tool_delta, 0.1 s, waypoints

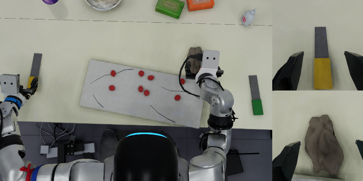R 223 868 271, 5 69 72, 100 1 -8, 81. L -369 860 218, 9 53 84, 100 -1 -10, 58. Camera 921, 0 98 20, 100 0 0

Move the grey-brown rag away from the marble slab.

R502493500502501499501 L500500500501500499501
